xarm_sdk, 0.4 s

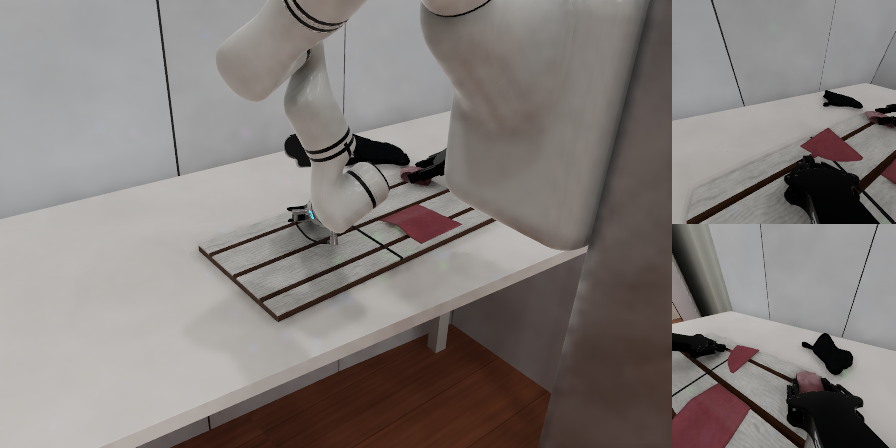R 429 -241 30, 72 44 -53, 52 -85 0, 48. L 417 30 25, 76 -32 -56, -41 -91 -4, 0. Camera -374 581 576, 68 -53 -51, -60 -80 1
right.set_servo_cartesian([429.1, -241.3, 29.8, -179.8, -58.0, 31.1])
right.set_gripper_position(640)
left.set_servo_cartesian([417.1, 30.0, 24.9, -175.5, -55.7, -27.9])
left.set_gripper_position(0)

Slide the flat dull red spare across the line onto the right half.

right.set_servo_cartesian([428.9, -241.2, 29.7, -179.9, -58.0, 31.3])
right.set_gripper_position(547)
left.set_servo_cartesian([418.7, 19.1, 23.8, -175.2, -55.3, -28.0])
